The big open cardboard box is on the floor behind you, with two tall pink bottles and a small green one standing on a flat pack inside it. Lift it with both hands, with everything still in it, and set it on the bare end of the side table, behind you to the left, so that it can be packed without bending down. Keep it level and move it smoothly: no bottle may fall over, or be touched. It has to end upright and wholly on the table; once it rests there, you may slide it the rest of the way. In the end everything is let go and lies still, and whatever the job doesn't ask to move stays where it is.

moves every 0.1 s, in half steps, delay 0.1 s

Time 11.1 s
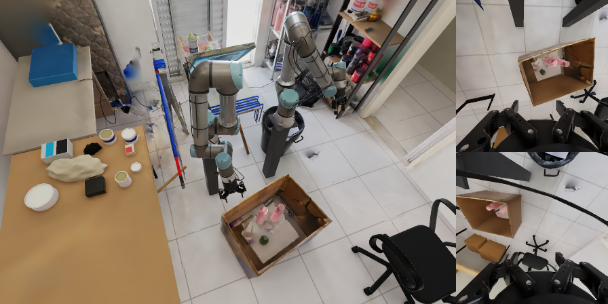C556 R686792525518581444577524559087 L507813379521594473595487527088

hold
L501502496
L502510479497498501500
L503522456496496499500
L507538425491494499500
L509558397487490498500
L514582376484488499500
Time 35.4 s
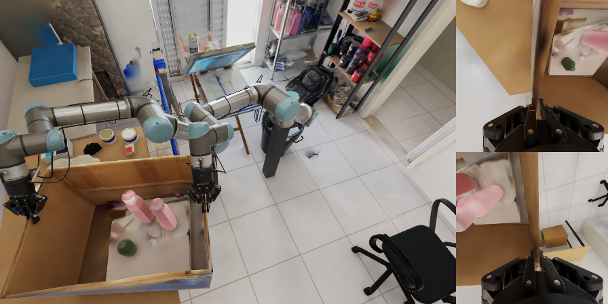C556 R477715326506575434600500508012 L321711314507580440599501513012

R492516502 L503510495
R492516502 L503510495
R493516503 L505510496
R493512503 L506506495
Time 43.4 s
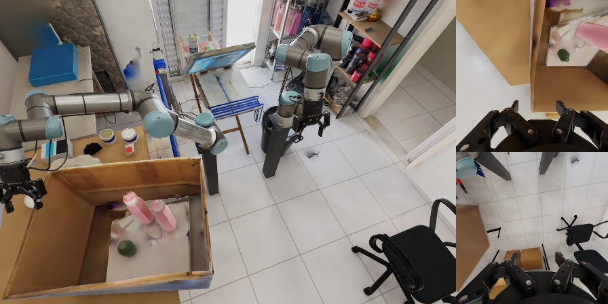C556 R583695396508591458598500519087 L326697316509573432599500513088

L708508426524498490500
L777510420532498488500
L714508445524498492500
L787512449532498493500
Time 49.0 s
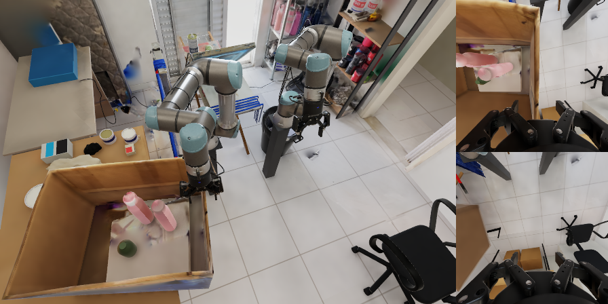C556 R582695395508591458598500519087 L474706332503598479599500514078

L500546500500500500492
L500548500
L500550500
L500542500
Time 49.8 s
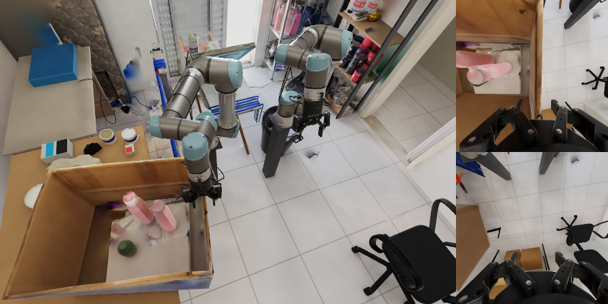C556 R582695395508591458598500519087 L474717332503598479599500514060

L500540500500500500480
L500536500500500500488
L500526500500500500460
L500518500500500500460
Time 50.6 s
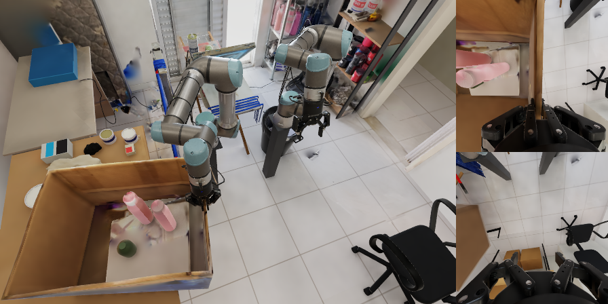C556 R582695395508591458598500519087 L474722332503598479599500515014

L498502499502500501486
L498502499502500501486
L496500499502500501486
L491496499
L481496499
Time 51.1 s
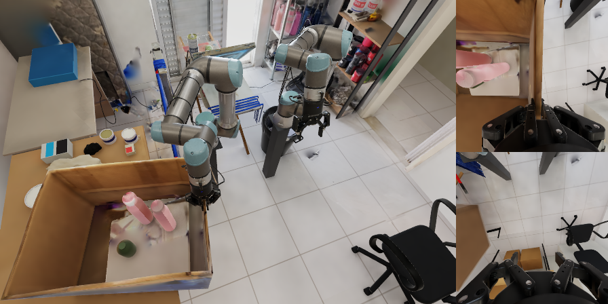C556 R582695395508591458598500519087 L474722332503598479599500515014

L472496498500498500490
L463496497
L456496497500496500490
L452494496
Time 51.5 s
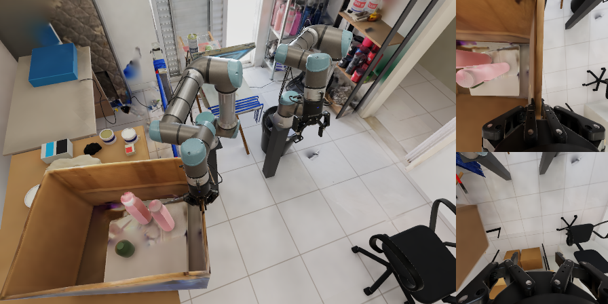C556 R582695395508591458598500519087 L471722332504598480599500516014

L449494497499496502490
L458496498
L458496498499496502490
L456496497
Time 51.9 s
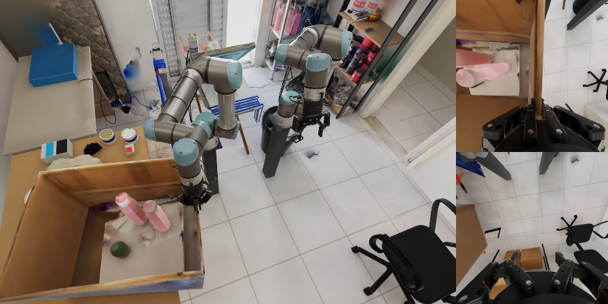C556 R582695395508591458598500519087 L466722332504598480598500517014

L453496497500496500490
L451494498
L458496498
L458496498500496500490
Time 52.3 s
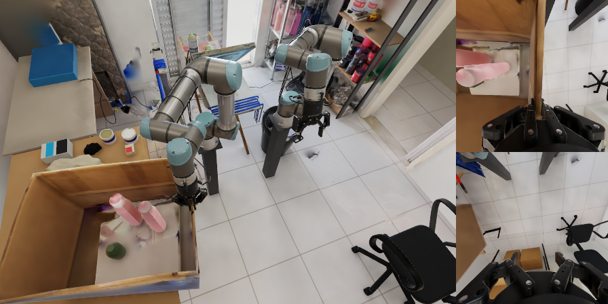C556 R582695395508591458598500519087 L460721332504598480598500519014

L456498497
L453498495500496500490
L450498495
L457498495500496500490
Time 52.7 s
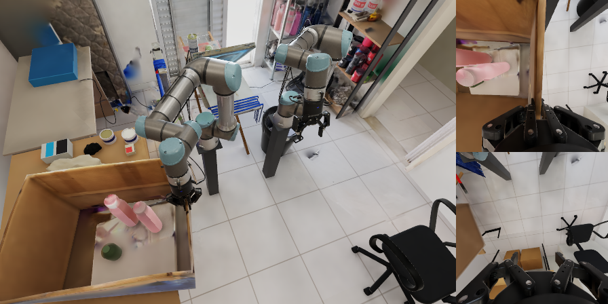C556 R582695395508591458598500519087 L455721332505598480598500520014

L456498497
L456498497500496500490
L453498497
L451498498500496500490
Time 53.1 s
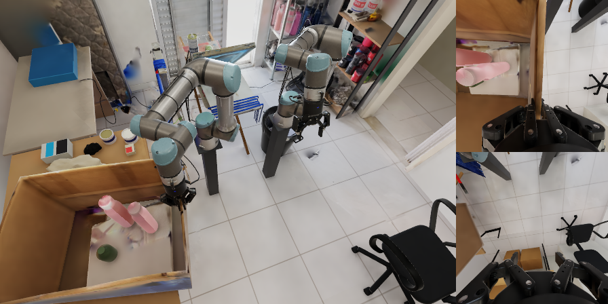C556 R582695395508591458598500519087 L451721332505598480598500522014

L459498496
L459498496499496502490
L456498497
L453498497499496502490
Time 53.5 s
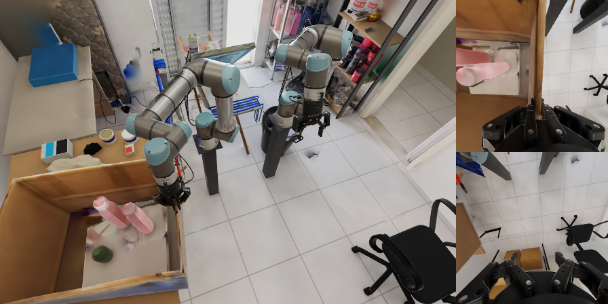C556 R582695395508591458598500519087 L446720332505598480597500524014

L450498495500496500490
L457498495
L456498497500496500490
L455498496
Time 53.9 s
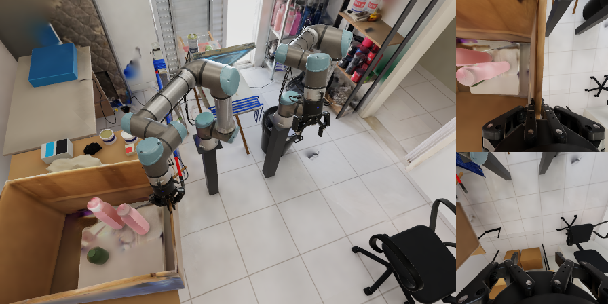C556 R582695395508591458598500519087 L440720331506598479597500525014

L452498496500496500490
L450498495502496501490
L459498496
L458498498502496501490
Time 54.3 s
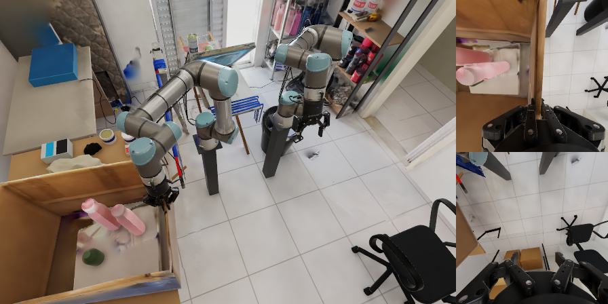C556 R582695395508591458598500519087 L435720331506598480596500527014

L456498497
L453498497500496500490
L449498497
L456498497
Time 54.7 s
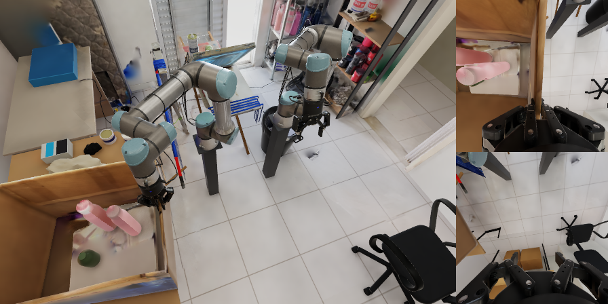C556 R582695395508591458598500519087 L430720331506598480596500528014

L456498497500496500490
L456498497
L453498497500496500490
L450498495500496500490
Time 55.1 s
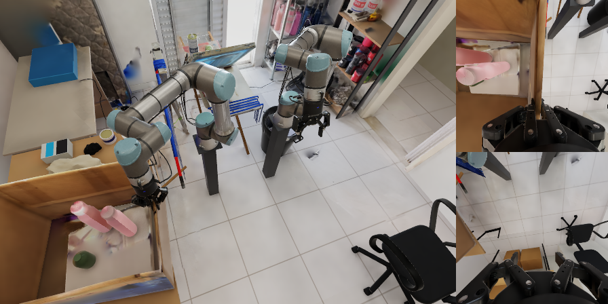C556 R582695395508591458598500519087 L425719331507598480595500530014

L459498496
L457498495499496502490
L456500497
L453500497499496502490
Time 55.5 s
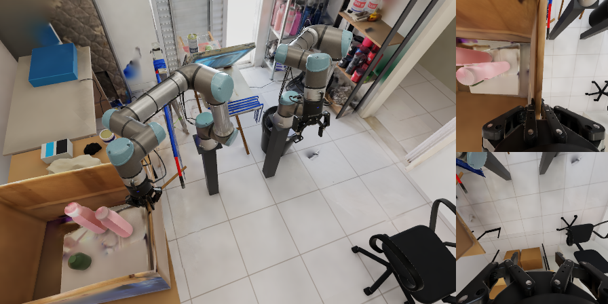C556 R582695395508591458598500519087 L421719331507598480595500531014

L449498497500496500490
L456498497
L456498497500496500490
L456500497
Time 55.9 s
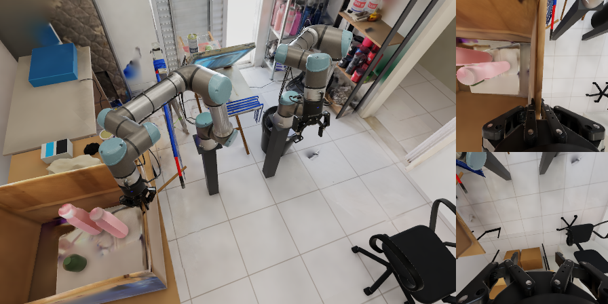C556 R582695395508591458598500519087 L415719331507598480594500533014

L453500497500496500490
L459500496
L456498497500496500490
L455498496
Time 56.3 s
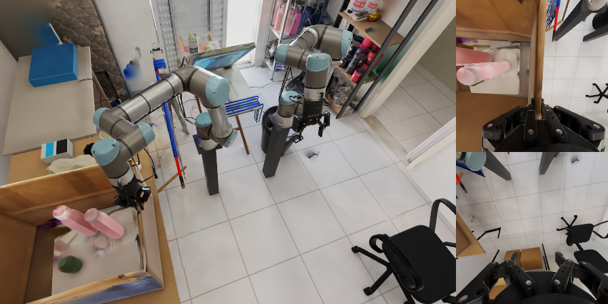C556 R582695395508591458598500519087 L410719330508598480594500534014

L452498496500496500490
L457500495
L459500496
L462500496502496501490
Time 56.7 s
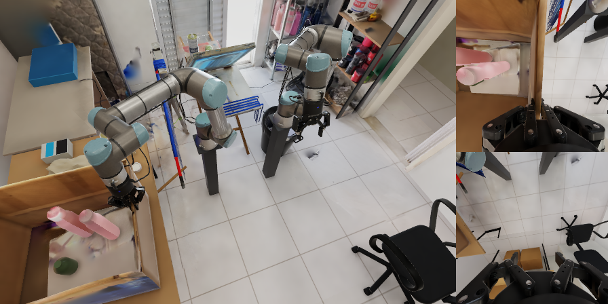C556 R582695395508591458598500519087 L405718330508598480593500536014

L468500497
L475500498
L484502499
L491502499
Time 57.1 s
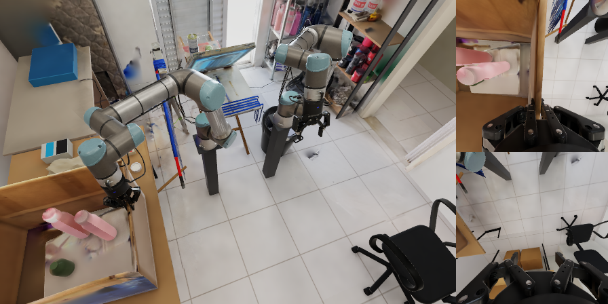C556 R582695395508591458598500519087 L402718330508598481593500537014

L494504498
L496506499
L498506499500500500540
L498506499500500500540
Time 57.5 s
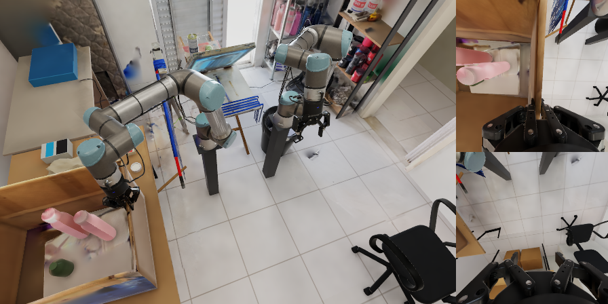C556 R582695395508591458598500519087 L402718330508598481593500537014

L498504499500500500540
L500500500500500500540
L500464500500500500540
L498428499500500500540
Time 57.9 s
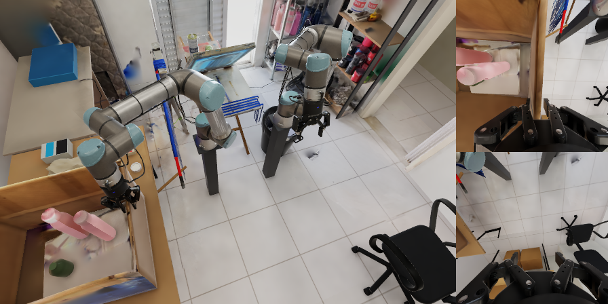C556 R582695395508591458598500519087 L402719330508598481593500537051

L511384502500500500537
L520354506500500500534
L552344516500500500530
L581340526500500500518
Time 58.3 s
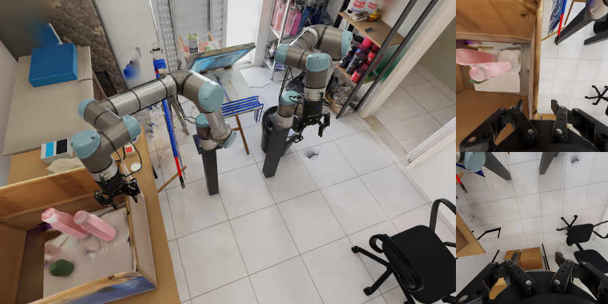C556 R582695395508591458598500519087 L403704331508598480593500537083

L574380524500500500505
L555420518
L534454514
L519476508
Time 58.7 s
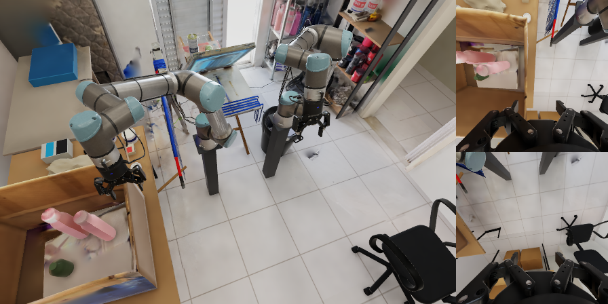C556 R582695395508591458598500519087 L411691333508598480593500537088

L509488504
L504494501
hold
hold
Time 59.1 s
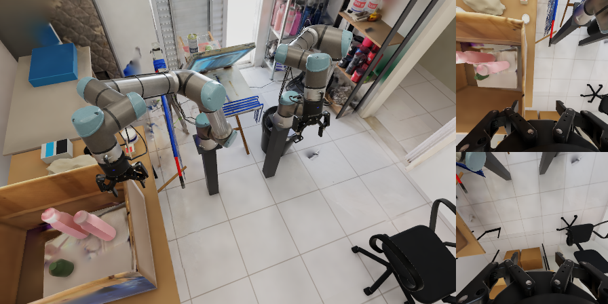C556 R582695395508591458598500519087 L413689334508598480593500537088

L497504498
L496504499
L496504499
L496504499
L497506501
L498504499
hold
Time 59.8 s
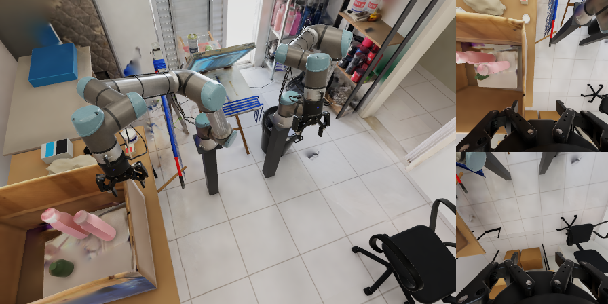C556 R582695395508591458598500519087 L412689334508598480593500537088

hold
hold
hold
hold
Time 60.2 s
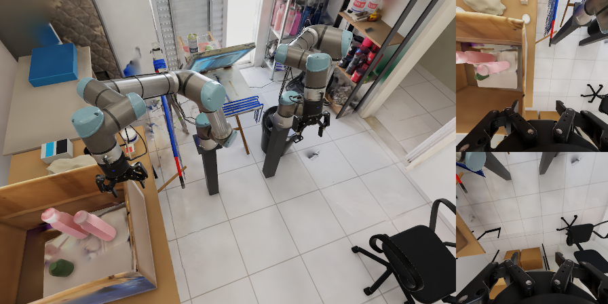C556 R582695395508591458598500519087 L412689333508598480593500537088

hold
hold
hold
hold
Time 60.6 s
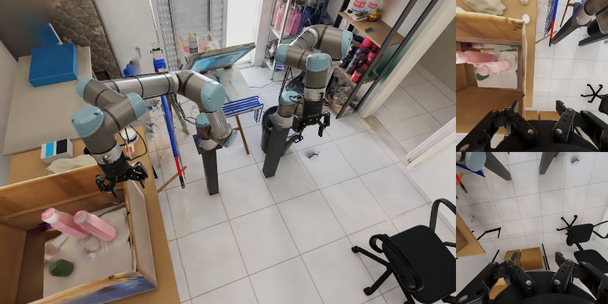C556 R582695395508591458598500519087 L412689334508598480593500537088

hold
hold
hold
hold
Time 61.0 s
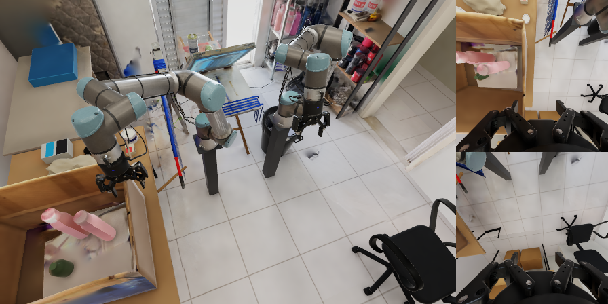C556 R582695395508591458598500519087 L412689333508598480593500537088

done
